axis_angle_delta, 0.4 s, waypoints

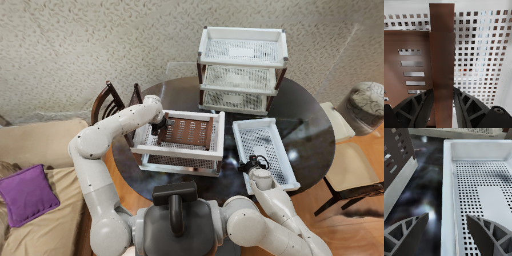R 369 -370 112, 75 -1 -67, -1 -100 0, 49. L 542 68 273, 25 -7 -97, 25 97 0, 22. Camera -152 -41 1256, 56 -4 -82, -10 -99 -2

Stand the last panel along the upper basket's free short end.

right position: 0.0 0.0 0.0; gripper: 5.0
left position: -2.7 -4.3 4.2; rotation: -0.66 0.51 0.56 26.3; gripper: 0.0
